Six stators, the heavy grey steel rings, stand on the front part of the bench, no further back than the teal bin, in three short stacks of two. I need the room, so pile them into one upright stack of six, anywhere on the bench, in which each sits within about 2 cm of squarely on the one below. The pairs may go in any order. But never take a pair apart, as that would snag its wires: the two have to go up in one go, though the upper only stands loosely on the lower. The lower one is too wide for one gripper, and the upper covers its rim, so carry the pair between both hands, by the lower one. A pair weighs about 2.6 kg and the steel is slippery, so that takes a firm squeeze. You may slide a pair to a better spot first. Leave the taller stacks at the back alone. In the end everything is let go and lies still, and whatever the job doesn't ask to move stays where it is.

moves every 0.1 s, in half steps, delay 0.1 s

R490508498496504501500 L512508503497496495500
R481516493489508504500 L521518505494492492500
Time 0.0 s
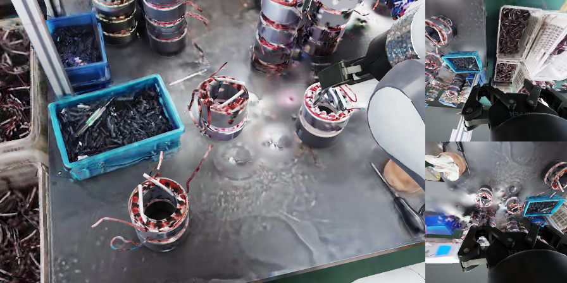C558 R563625361487588546404501472089e591580214 L390623311486587548404500472088e445580170

R465530490482516506500 L538530511487486485500
R452540487475520509500 L556540517484480480500
R436548483469526511500 L571548523479476475500
R428554481462528514500 L580554527476472470500
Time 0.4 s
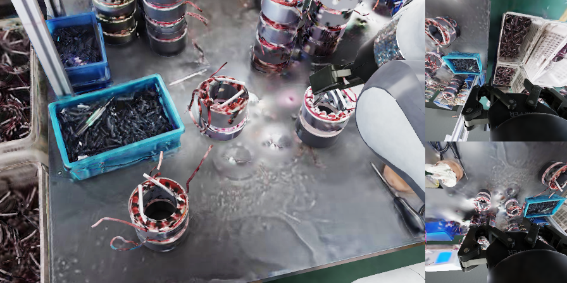C558 R558630359488591540402496480089e589578216 L396629312488590541407504464088e445578173

R442540486469524511500 L564538525481478475500
R439536490469524511500 L567536528479478475500
R435536489466526513500 L573536529480476473500
R441526490471522512500 L566526526483480476500
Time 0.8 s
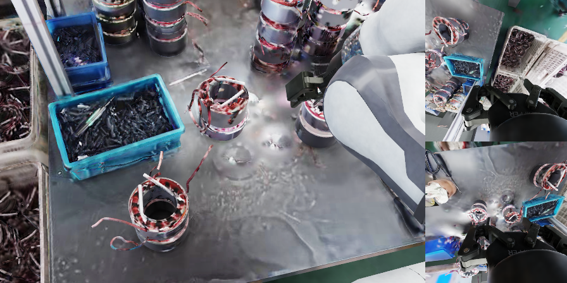C558 R551638356488595527401489493089e587572222 L404637314494595531413510452088e444572179

R437530489469524511500 L569530529480478473500
R431534488464526512500 L576536528478476470500
R439526488469522509500 L566528526481480475500
R435530489467524511500 L571532529479478475500
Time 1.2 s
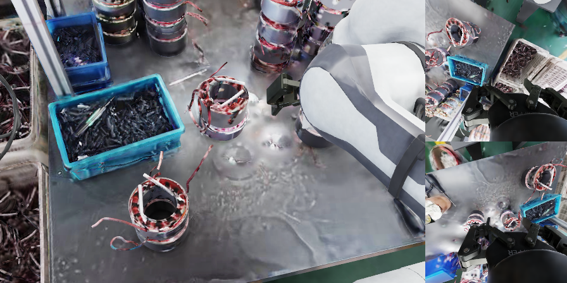C558 R544645354486598515401485506089e585567229 L413644316502597522420515442088e442567187

R429534487464526512500 L577536530478476472500
R439526490471522512500 L568528526481480475500
R435532489469524511500 L571532529480478473500
R429536487465528510500 L577536530478476470500
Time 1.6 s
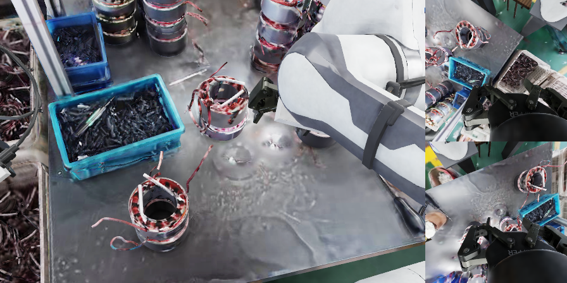C558 R536651352482598504403482518089e583562237 L421650318511598514428518433088e440562195

R437526489469524509500 L568528526481478475500
R433532488467524511500 L574534528479478475500
R427534487464526512500 L579536531478474472500
R437526489469522509500 L570528527481478477500
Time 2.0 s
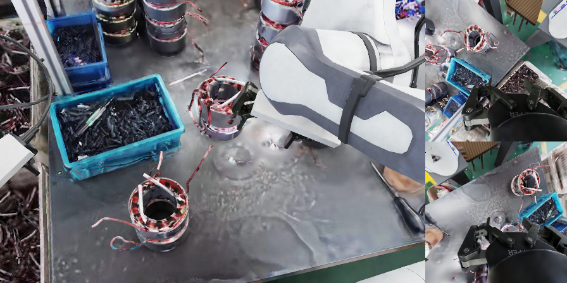C558 R529657349477597492407481533089e581558245 L430656321521597507439519423088e437558204

R433532488467524509500 L573534529479478475500
R427534489465526510500 L577538532478476472500
R436526491471522510500 L567530530481478475500
R432532490469524511500 L571534531479476475500
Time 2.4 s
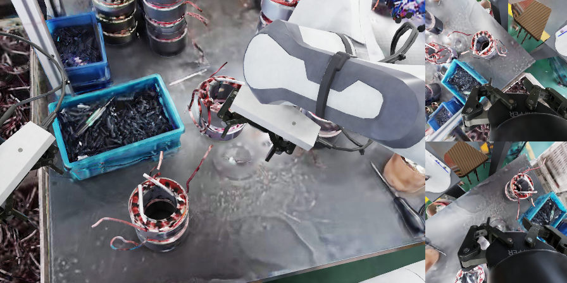C558 R521663347471594481412482545089e578556254 L439663322532595500450517415088e435555213

R426536491465528510500 L576538536477474474500
R436530493471524510500 L566530532483478477500
R432536494469524509500 L572536535481476477500
R427540495467528511500 L577542539479474475500
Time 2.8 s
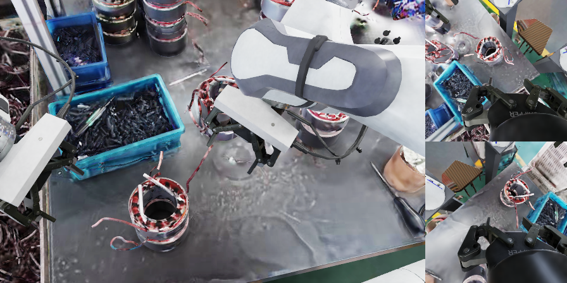C558 R514669344465589471419486556089e575554264 L447669325543590495461514409088e433554223

R434532499473524508500 L566534536485476478500
R434536499471524508500 L566538536483476477500
R436534501473524508500 L564536535484476480500
R438530502475524509500 L562532535484478480500
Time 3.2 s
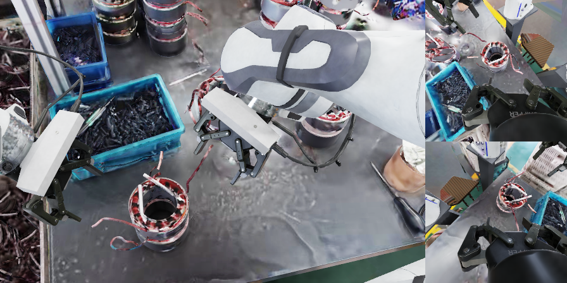C558 R506676341456582463427491567089e572554274 L456676327554584492473508404088e431554234

R444528503478522507500 L556528534486480482500
R450524505480518506500 L550524532487482485500
R454518506483516504500 L544520531491484488500
R457514506487514503500 L539514528492486490500
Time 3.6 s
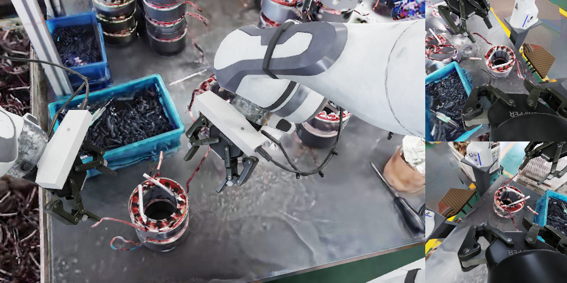C558 R501680340451577459431496573089e570554280 L461679329560579491480504402088e430555240

R463508508489512502500 L531510524494490492500
R467506509491512502500 L529506523495490495500
R467506509491512502500 L528506523496490493500
R468506507491512502500 L529506523496490493500
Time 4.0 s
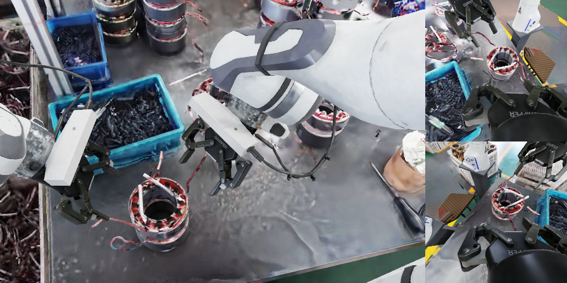C558 R499681340449575457434498575089e568555283 L464681330563577491483502401088e429555244

R468508507491512502500 L530508521496490493500
R470506507493510503500 L526506520495490495500
R473504510496508501500 L522504520497492497500
R477502511498506501500 L518500519499494498500
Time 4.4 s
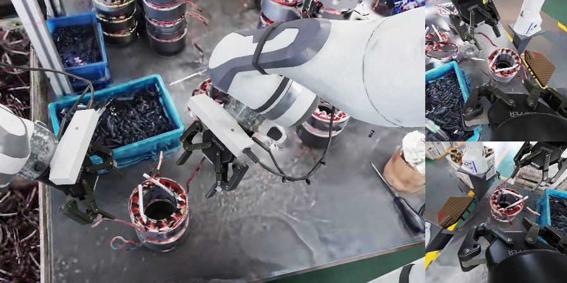C558 R497683339447573456436500577089e568555285 L466683330565575490486500401088e429556246

R479498511 L516498518
R481498510 L516496518
R481496510 L516496518
R484498508 L513498515
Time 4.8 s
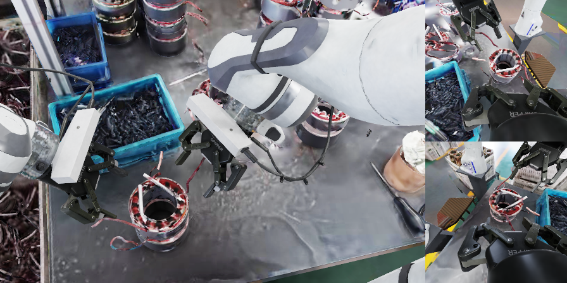C558 R496682340446572457437500578089e567555286 L467682331566575491487500401088e429556247

R488500506 L508500510
R495502503 L503500505
R500502502
hold
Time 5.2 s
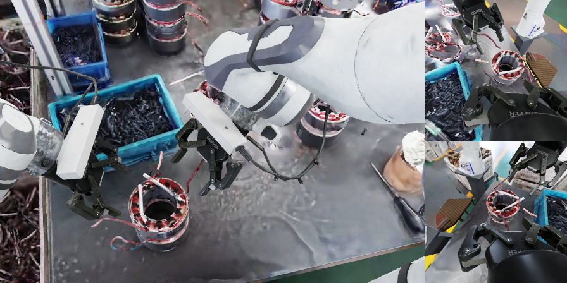C558 R494683340446572457438500578089e567555287 L468683333566575492488500401088e429556248

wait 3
R501514496 L497516495
R497530493 L496532493
R494558488 L494558488
R492580482 L496582483
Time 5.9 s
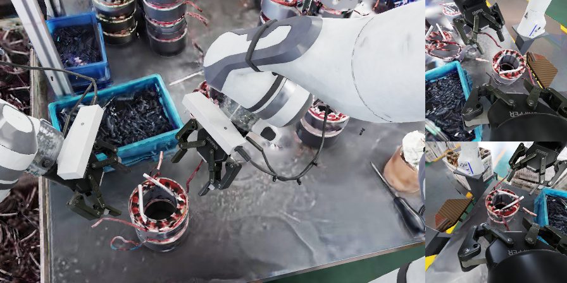C558 R494685341445572458440501580089e565556289 L468685333566575492490499401088e429557251

R493596478 L503596480
R495598476 L508596481
R499588479502494500500 L512586484502506500500
R499558485502494500500 L509558488504506499500
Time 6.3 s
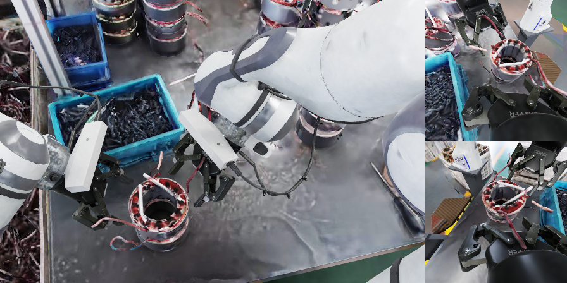C558 R492698338446572457440502580089e561559297 L468698332566575492490498400088e428559258

R498544491503494503500 L510544492504506499500
R495534495503494503500 L507534497506506499500
R493530496505496505500 L508530500506506499500
R495530497505496503500 L508530500506506499500
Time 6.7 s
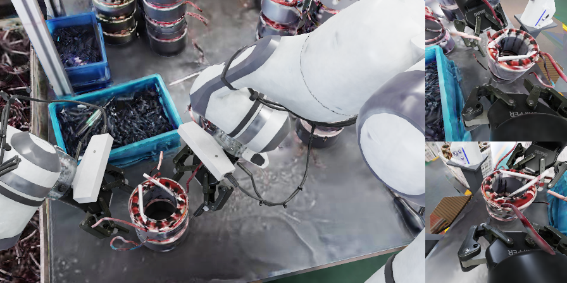C558 R492704337446572457440503580089e559561302 L469704331566575492490498401088e428562264

R495528497505494503500 L508526500504506499500
R497526495503494503500 L506526499504506499500
R495522497503494505500 L506524501505504497500
R497522497503494505500 L506524501507504497500
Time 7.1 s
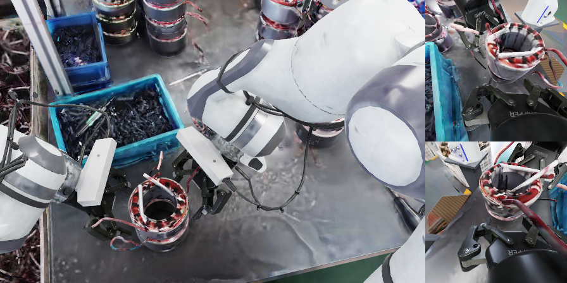C558 R492707337446572457440503580089e557562304 L470707331566575492490497401088e428563267

R497524497505494503500 L506524499506506499500
R497518497505494503500 L504518499506506499500
R497512497505496503500 L504510499504506499500
R499506498503496503500 L504506501504506499500
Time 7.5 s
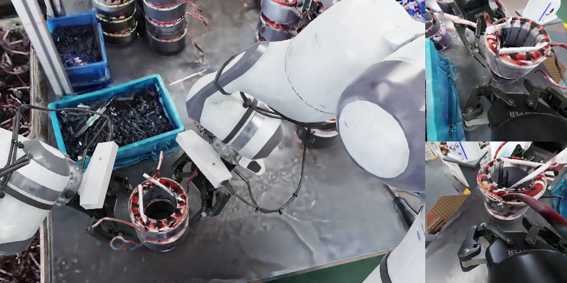C558 R491710337446572457440503580089e556564306 L470710330566575492490498401088e428564269

R500504498503496503500 L502502500504506499500
R500502498505494503500 L502502499504506499500
R500502498505494503500 L502502499504506499500
R500502498503496503500 L500502498504504499500
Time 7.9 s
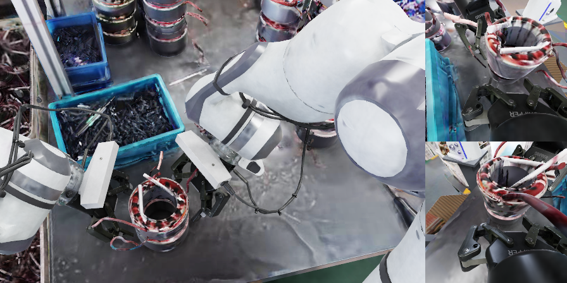C558 R491710337446573457439502579089e556564307 L470710331566575492489498401088e428564269

L500502498
hold
hold
hold
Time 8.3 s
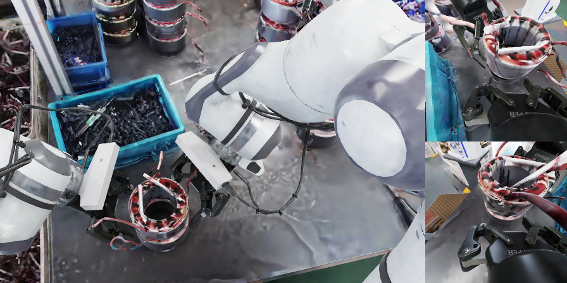C558 R491710337446572457438501578089e556564307 L470710331566575492488500401088e428565269

hold
hold
R499498494 L510502500
R497496487 L522504503
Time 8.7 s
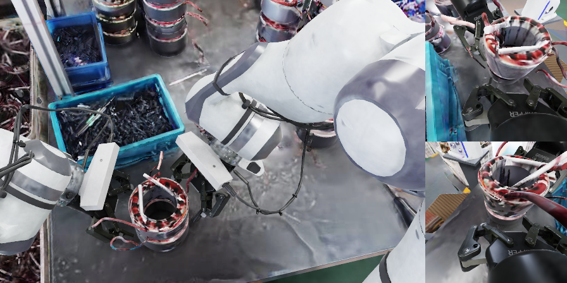C558 R491710337446572457438501579089e556564307 L471710331566575492488500401088e428565269

R495492485500498500500 L530504505
R498490483 L531504507
R504488484 L530502511
R511486488500500502500 L529502515500498498500
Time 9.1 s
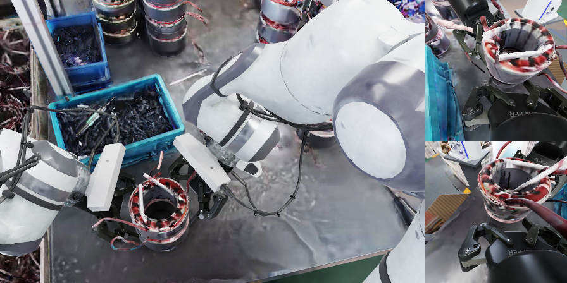C558 R490710335446572456437501578089e555564307 L473711331566575492488500401088e429565270

R521482489 L541502520
R531480489 L552502524
R547480493 L565502530
R559478493 L575502532
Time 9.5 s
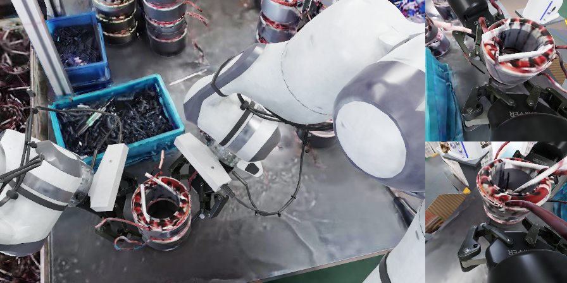C558 R491710336446572457438500578089e556564307 L476711331566575493488501401089e430565270

R571476494 L586500535
R579476496496496501500 L595500533497496497500
R589476498496494501500 L607498535495494497500
R595476500494494501500 L615498535495494497500
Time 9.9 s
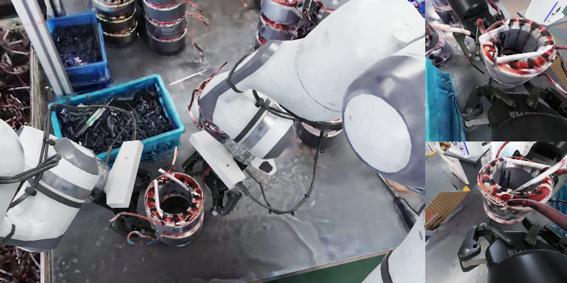C558 R500710339445573458439499579089e559563307 L484711334566575494488503401089e432566272

R596478502494494501500 L619498534495496497500
R596480504493494503500 L619496534495496497500
R500500500500500500500 L500500500500500500500
R500500500 L500500500
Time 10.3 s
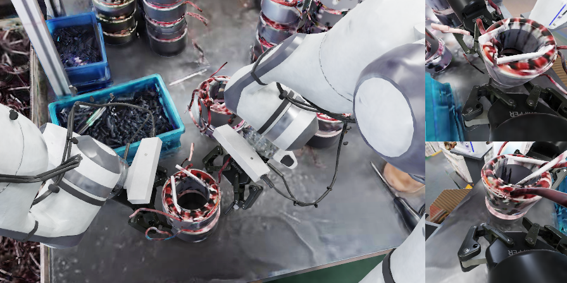C558 R510710342445572458439499579089e562563307 L493711336565575494487503401088e435567274

R487500493 L487500495
R499500494 L487500495
R505500497 L487500495
R504500499 L487498495
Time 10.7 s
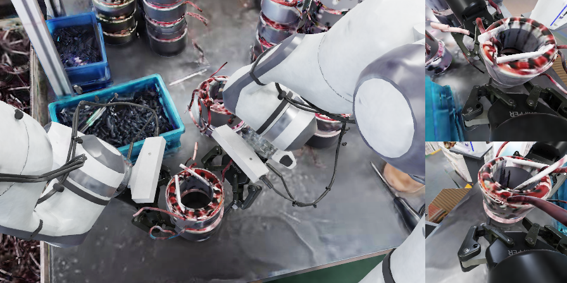C558 R508710342445572458438499579089e561563307 L492711336565575494487503401088e435568274

R504500499 L487498495
R510502500494500499500 L480498497496500501500
R516504502492500500500 L474498498494498501500
R518504504492500500500 L474496498493500503500
R517508506492500500500 L481502495492500500500
R515510508494498501500 L487506493492502500500
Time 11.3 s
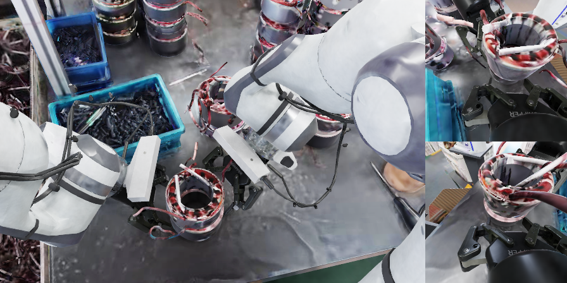C558 R509712342445572458439500579089e561563309 L489712337565576495490503401088e434568274

R511512507494498501500 L490512489494504501500
R511512507496496501500 L492512490494504501500
R509506504496496501500 L494510492494504501500
R509502506 L495504497496504501500
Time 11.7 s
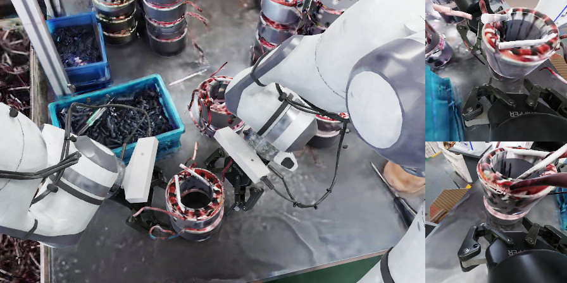C558 R510714342445572457439501580089e561564310 L489713337565576494490501400088e434568275

R509498506 L494500499
R509496506 L496498499
R509496504 L496498499
R510496502 L496498499
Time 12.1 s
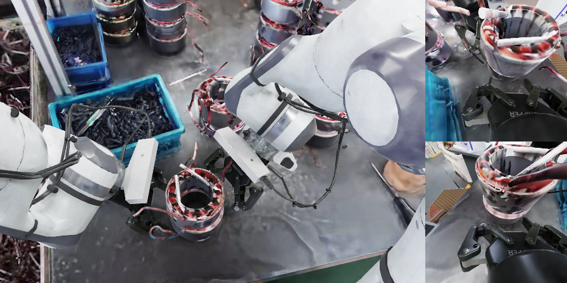C558 R510714342445572457439501580089e561565311 L488714336565576494489501401088e434569275

R508498500
R504498499 L501496502
L503496503
L503498503
